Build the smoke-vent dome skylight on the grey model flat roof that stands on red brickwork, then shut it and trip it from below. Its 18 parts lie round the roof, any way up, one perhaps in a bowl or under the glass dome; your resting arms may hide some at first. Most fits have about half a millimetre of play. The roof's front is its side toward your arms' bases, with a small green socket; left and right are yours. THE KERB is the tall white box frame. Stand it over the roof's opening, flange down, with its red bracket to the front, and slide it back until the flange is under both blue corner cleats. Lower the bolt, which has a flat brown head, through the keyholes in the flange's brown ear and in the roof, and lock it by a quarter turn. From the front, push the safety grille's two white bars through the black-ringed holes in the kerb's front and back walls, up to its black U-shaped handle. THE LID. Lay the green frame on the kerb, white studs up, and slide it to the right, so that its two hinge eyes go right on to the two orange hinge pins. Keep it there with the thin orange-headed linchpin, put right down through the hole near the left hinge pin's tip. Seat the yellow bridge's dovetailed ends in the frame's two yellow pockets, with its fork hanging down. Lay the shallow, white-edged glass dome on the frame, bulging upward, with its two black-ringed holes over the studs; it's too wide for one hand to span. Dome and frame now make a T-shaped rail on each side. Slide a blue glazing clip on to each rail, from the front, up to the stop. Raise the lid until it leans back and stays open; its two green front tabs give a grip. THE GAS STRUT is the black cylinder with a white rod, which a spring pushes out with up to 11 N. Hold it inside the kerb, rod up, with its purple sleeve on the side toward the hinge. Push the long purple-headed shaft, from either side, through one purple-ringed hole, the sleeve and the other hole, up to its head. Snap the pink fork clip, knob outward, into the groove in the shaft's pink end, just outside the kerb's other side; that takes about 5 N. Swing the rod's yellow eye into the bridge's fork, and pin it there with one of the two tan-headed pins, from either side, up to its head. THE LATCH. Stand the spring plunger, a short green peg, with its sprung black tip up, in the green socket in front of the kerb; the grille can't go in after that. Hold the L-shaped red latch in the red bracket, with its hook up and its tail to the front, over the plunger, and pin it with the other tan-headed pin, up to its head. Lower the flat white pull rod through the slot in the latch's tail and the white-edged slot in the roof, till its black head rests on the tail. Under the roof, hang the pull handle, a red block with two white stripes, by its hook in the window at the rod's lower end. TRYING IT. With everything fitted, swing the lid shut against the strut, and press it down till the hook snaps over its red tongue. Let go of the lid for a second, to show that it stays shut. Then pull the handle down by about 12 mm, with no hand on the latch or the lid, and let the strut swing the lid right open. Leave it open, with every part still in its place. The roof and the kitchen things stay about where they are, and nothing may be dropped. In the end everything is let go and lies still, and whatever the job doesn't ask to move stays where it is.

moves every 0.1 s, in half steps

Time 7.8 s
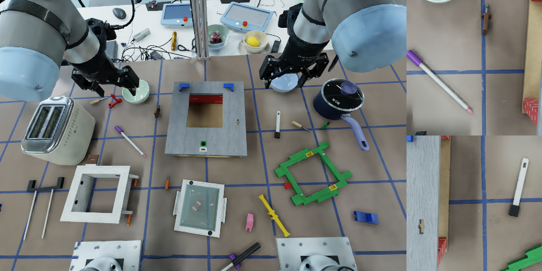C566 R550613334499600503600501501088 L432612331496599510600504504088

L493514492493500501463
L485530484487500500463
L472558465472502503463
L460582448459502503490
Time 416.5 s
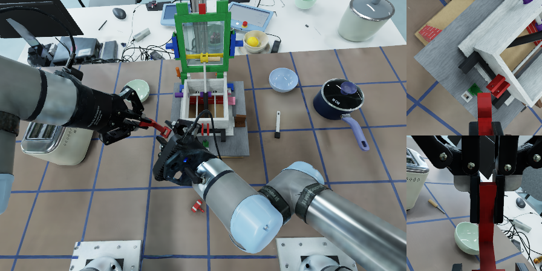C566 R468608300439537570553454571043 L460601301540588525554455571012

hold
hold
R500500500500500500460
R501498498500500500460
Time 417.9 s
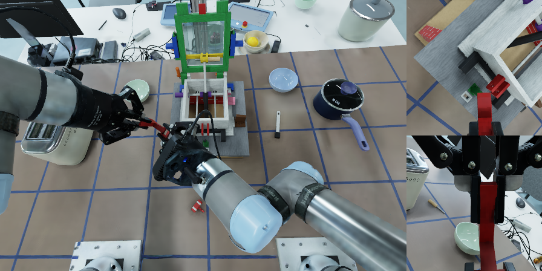C566 R468608300439537570553454571025 L460600301540588525554455571012

R500500500 L498500499500500500514
L500500500500500500514
R502500501 L494484495500500500505
L486468491
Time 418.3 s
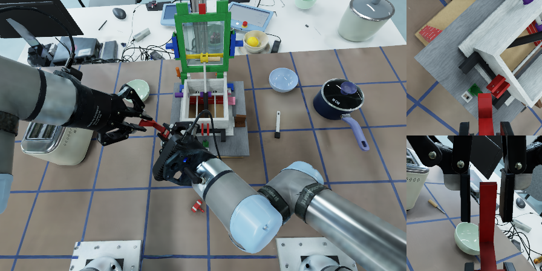C566 R468608300439537570553454571025 L459600301540588525554455571026

L474444484
L466424478
L451432506504510506500
L440446534507520514500
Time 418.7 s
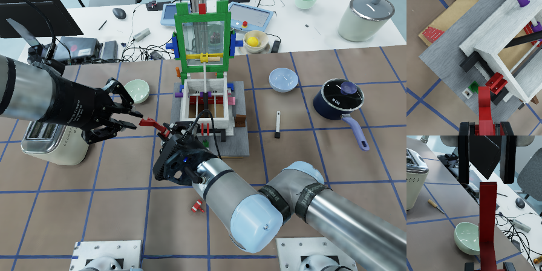C566 R468608301439537570553454571025 L456594299540588525554455571026

R505512503493508501490 L422474578511536523500
R510522507487516505490 L405500615514548531500
R522542515477532511490 L388526646516560536500
R532560521468544516490 L377546665516568541500
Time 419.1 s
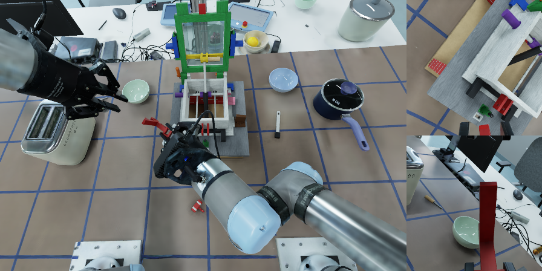C566 R470611301443539572559458569025 L445591311534591524571458556026

R549582527461564522490 L366564674516572543500
R565600530456582528490 L362576678516576543500
R580604526458594533490 L356586676512578541500
R590604520463604536490 L352594672510578540500
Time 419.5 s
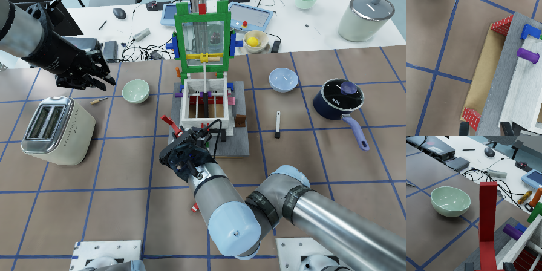C566 R477622305462548579581477553025 L429599332525595521591470529026

R592590512474600537490 L349604664506578538500
R589576504484596534490 L347610658503578537500
R578558499493584530490 L344620650501580536500
R571546495499574526490 L343626643500580533500
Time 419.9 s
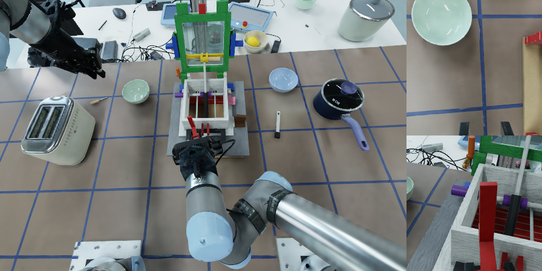C566 R488632306488552585598493518025 L411612352516597516599485496026

R550548501502554519490 L341632633496580531500
R534554507503536512490 L340638626495580531500
R519554511503520508490 L340644617492580527500
R509550513503510504490 L338650610490580526500
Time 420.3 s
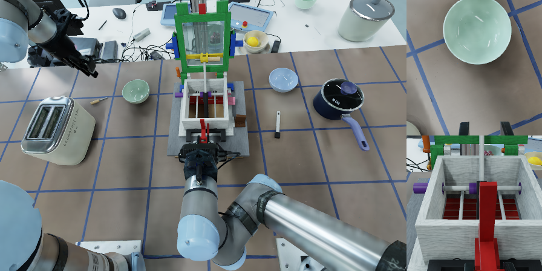C566 R493637307500551586600499500025 L394626365509599511595495468026

R505538509 L338656601488580525500
R504526506 L340660593487578523500
R503514504 L347658581486574520500
R501508503 L355656569485572517500
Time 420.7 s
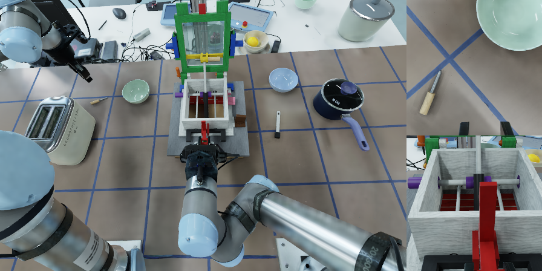C566 R493641308502550586600500498025 L373646378500600504577502436026

R500504500 L370644556486564516500
L381634546485558513500
L400616535486550511500
L414602528488542508500
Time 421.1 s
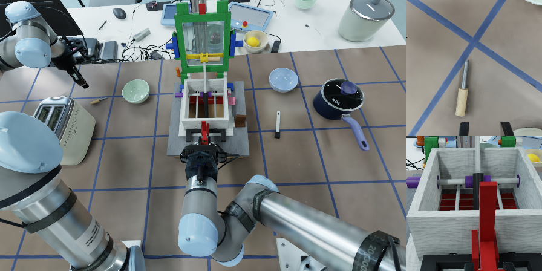C566 R493641308502550587600500498025 L360661384495600499560502420026

L433580522490534507500
L447564515493526506500
L464544510494518504500
L479528508496512503500
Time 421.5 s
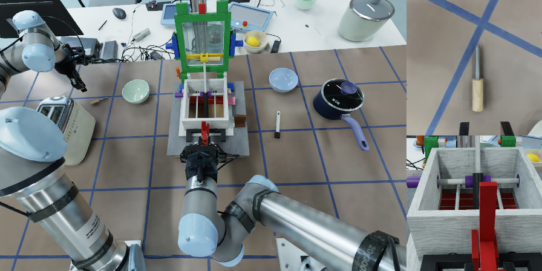C566 R493642308502550587600499498025 L352670386493600496549500413026

L489518504497506501500
L495510502
L497508501
L497506501
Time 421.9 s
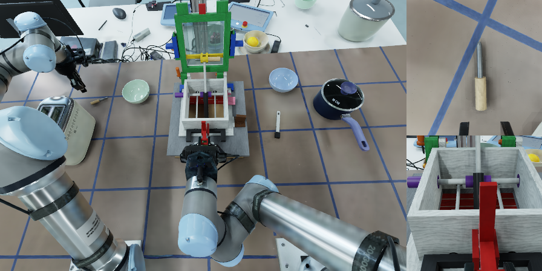C566 R493642308502550587600500498025 L350671387492600496546500411026

L498504499
hold
hold
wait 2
L500516500500500500506
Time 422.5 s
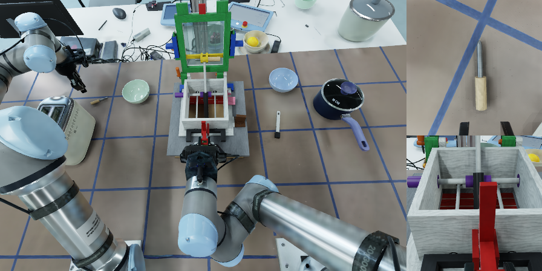C566 R493642307502550587600500498025 L350672387492600495546500411026

L498532499500500500506
L495562497500500500506
L493586497500500500506
L491598496
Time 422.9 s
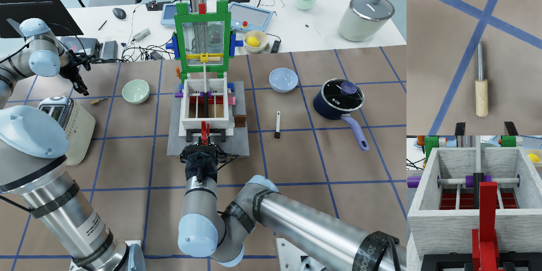C566 R493642307502550587600500498025 L350678387492600495546500411032

L491604496
L491598496
L491592496
L493578497
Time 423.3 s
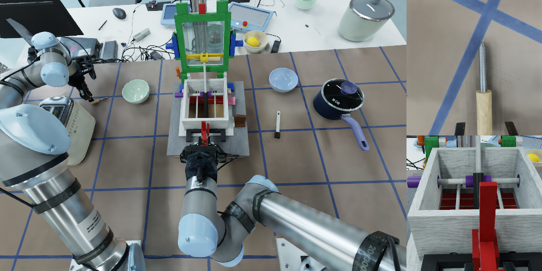C566 R493642307502550587600500498025 L349688386492600495546500411032

L495566497
L496546498
L498530499
L500516500
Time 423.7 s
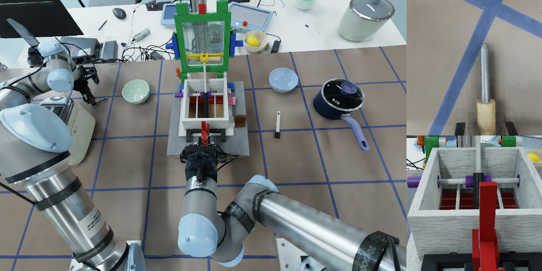C566 R493642307502550587600500498025 L348696386492600495546500411032

L500508500
hold
hold
hold
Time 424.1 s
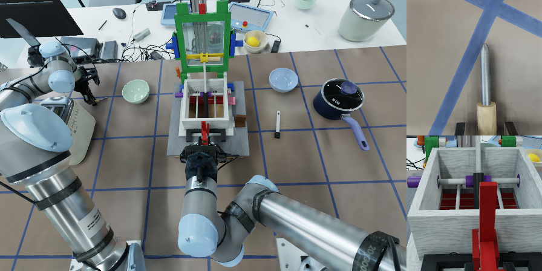C566 R493642307502550587600500498025 L348697386492600495546500411032

hold
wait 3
L500496500500502500468
L500496500502502501468
L500496500502502501468
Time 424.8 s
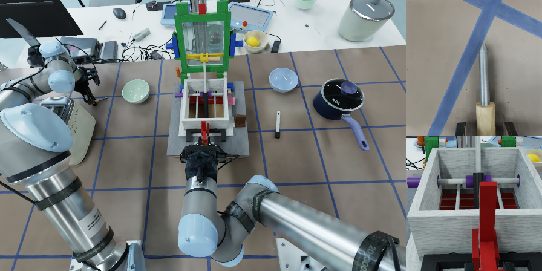C566 R493642307502550587600500498025 L348697386492600495546499411024

hold
L500498500502500501483
L500498500500500500487
L500500500500500500487
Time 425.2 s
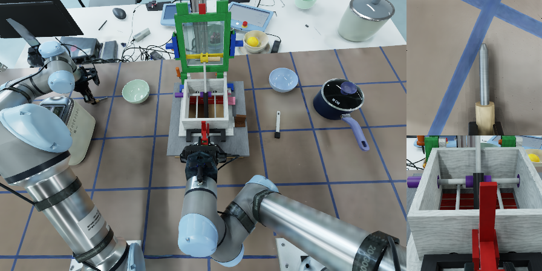C566 R493642307502550587600500498025 L348697386492600496546500411013

L500500500500500500487
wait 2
L500484500
L500466500
L500440500
L499416502
L504396502
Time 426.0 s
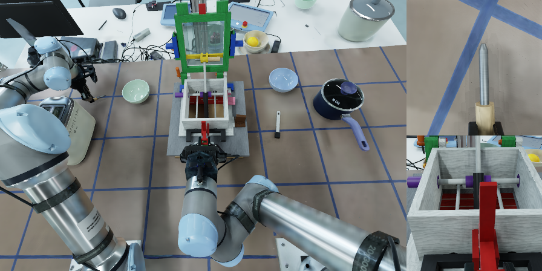C566 R493642307502550587600500498025 L348691386492600496546500411013

L510380502
L522356501
L532336502502502501490
L548314500502504501490
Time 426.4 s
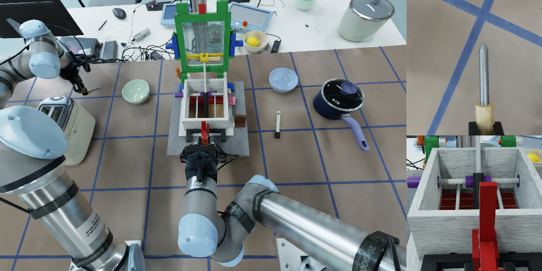C566 R493642307502550587600500498025 L350674386492600496545500411013

L562298500504506502490
L577290496504508500490
L587288494504508500490
L597288490504508500490
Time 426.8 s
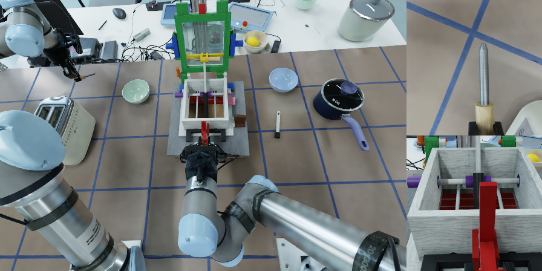C566 R493642307502550587600500498025 L358650386491600498543502410013

L605290487506510501490
L614294482505510503490
L619296481505510503490
L628302476506512501490
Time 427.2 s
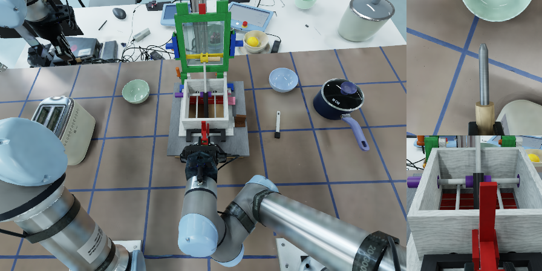C566 R493642307502550587600500498025 L371625384491600500539504408013

L633306471506512501490
L639312463506514501490
L646318457508514502490
L652326449508514502490
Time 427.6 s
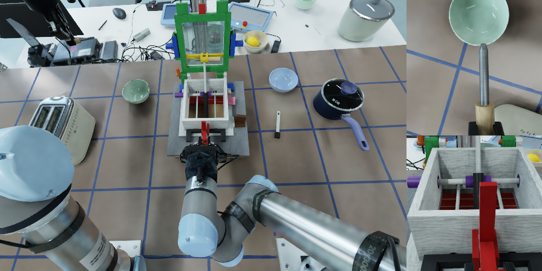C566 R493642307502550587600500498025 L387602380490599504534507406013

L658332441508516502490
L663346430509516500490
L669356422509518500490
L675376409511518501490
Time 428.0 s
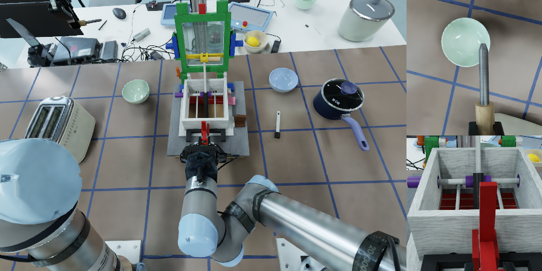C566 R493642307502550587600500498025 L407583373490599508527510404013

L680390398512520499490
L684418385512520499490
L684444374512522499490
L680482363512522497490
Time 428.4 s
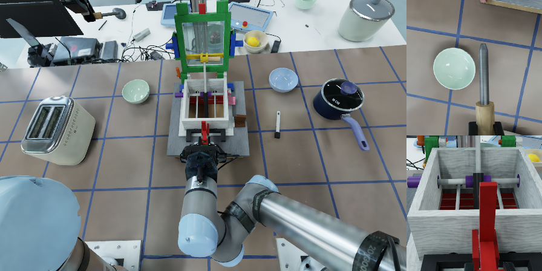C566 R493642307502550587600500498025 L428572360491599514519515403013

L676512355512522497490
L662552350512522497490
L650582347511522496490
L633614352511520496490
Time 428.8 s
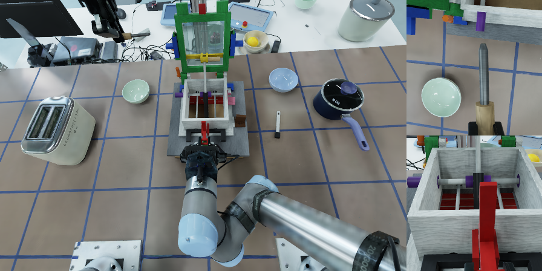C566 R493642307502550587600500498025 L448576343494598519510520403013

L619638357509520495490
L602658366509518495490
L589674376508516497490
L572678392506514496490
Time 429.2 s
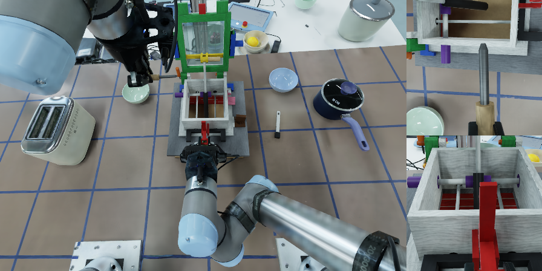C566 R493642307502550587600500498025 L460591328497597523504523403013

L558678408505512498490
L544666424504508497490
L534656436504506497490
L525636452
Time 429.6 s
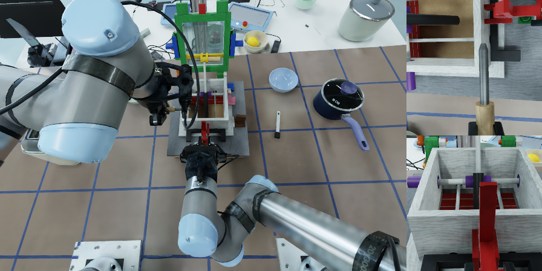C566 R493642307502550587600500498025 L467612318499597525500525403013

L520618463
L513594473501504498490
L509574480
L506550487
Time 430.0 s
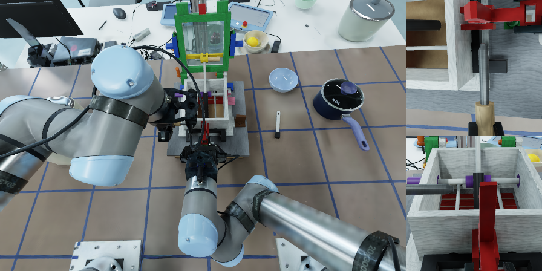C566 R493642307502550587600500498025 L469626313500597526498526403013

L503532493
L504518495
L504510497
L503504499
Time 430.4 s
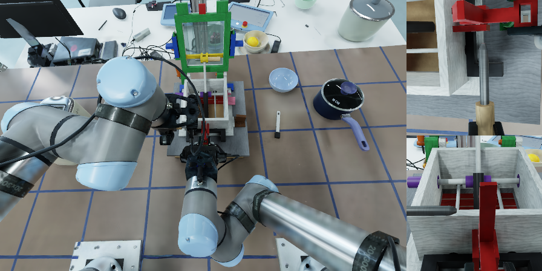C566 R493642307502550587600500498025 L469629313501597526498526403013

hold
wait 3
R502508501
R502516501501500503490
R502516501
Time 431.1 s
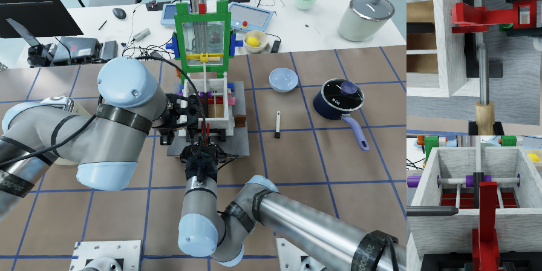C566 R493642308502550587600500498025 L470629312501597526498526403013

R502514501
R502508501
R500504500
hold
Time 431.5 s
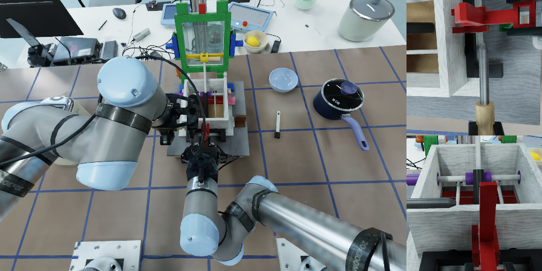C566 R493644308501550587600501498025 L470629313501597526498526403013

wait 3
R500502500
hold
R500506500
R500506500
R500508500
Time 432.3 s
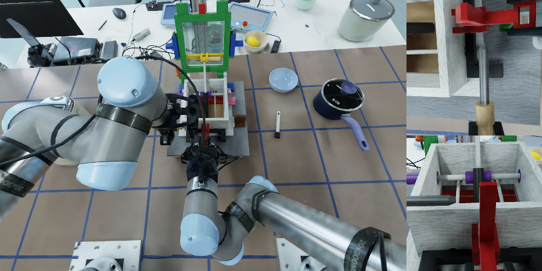C566 R493644308501550587600501498025 L470629313501597526498526403013

R500508500
R500508500
R500508500
R500508500
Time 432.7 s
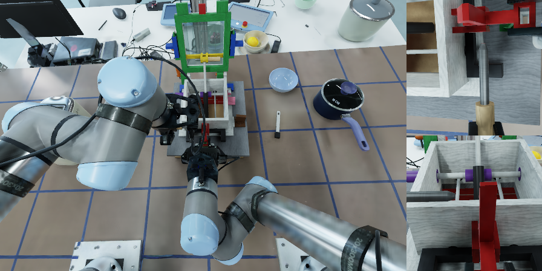C566 R493645308501550587600501498025 L470629313501597526498526403013

R500508500
R500508500
R500508500
R500508500
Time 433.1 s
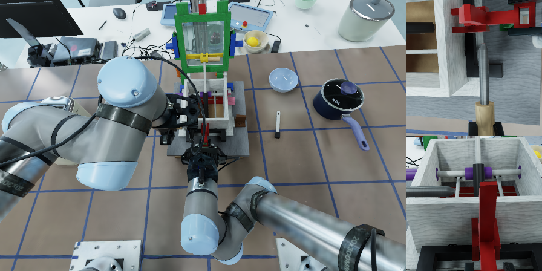C566 R493646308501550587600501498025 L470629313501597526498526403013

R500508500
R500508500
R500508500
R500508500
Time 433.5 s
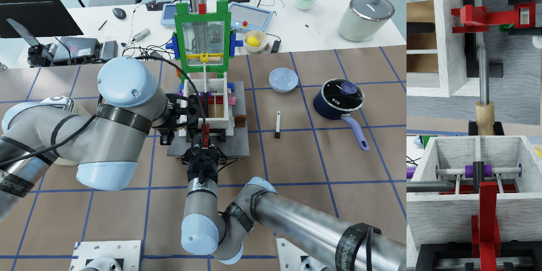C566 R493647308501550587600501498025 L470629313501597526498526403013

R500508500
R500508500
R500508500
R500508500
